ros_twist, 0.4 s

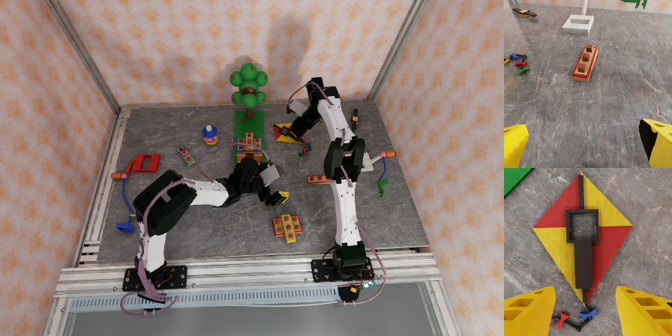R 543 -229 71, 22 24 -95, 73 -69 -1, 51. L 289 -122 79, 25 -86 -44, -96 -28 -1, 92. Camera -175 4 956, 52 -3 -85, -5 -100 0

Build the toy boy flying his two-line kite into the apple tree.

right_twist: {linear: {x: 0.004, y: 0.011, z: -0.065}, angular: {x: -0.01, y: 0.01, z: 0.00}}
right_gripper: {position: 0.050}
left_twist: {linear: {x: 0.000, y: 0.000, z: 0.000}, angular: {x: 0.00, y: 0.00, z: 0.00}}
left_gripper: {position: 0.093}
